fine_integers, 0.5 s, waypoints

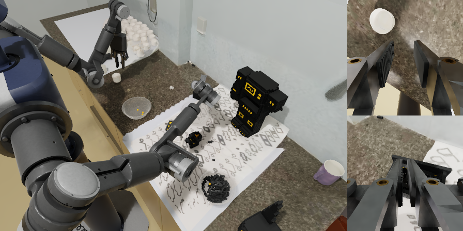R 757 54 103, 55 54 -63, 65 -75 -7, 6. L 453 416 141, -8 3 -100, 66 -75 -7, 26. Camera 83 -656 933, 38 55 -74, 83 -56 0
75725,5355,10306,-24027,-8497,-11006,603,45281,41618,14063,-28821,-10965,916,2617

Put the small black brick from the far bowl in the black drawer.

76707,6012,8720,-24173,-8293,-11083,256,45291,41617,14067,-28803,-10978,912,2898
